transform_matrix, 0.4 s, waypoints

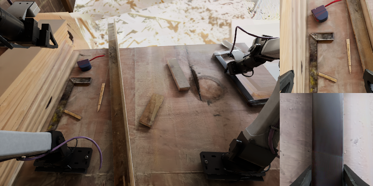R 471 -467 22, 46 5 -88, 18 -98 4, 32. L 282 347 318, 52 1 -85, 0 -100 -1, 89. Camera -83 3 562, 59 4 -81, 4 -100 -2
right matrix: 0.869 0.175 0.464 0.471 0.173 -0.984 0.047 -0.467 0.464 0.039 -0.885 0.022; gripper: 0.032
left matrix: 0.854 0.003 0.521 0.282 -0.004 -1.000 0.013 0.347 0.521 -0.014 -0.854 0.318; gripper: 0.089

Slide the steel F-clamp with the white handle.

right matrix: 0.875 0.173 0.452 0.463 0.170 -0.984 0.048 -0.458 0.453 0.035 -0.891 0.022; gripper: 0.000
left matrix: 0.850 -0.007 0.527 0.282 -0.014 -1.000 0.008 0.347 0.527 -0.014 -0.850 0.318
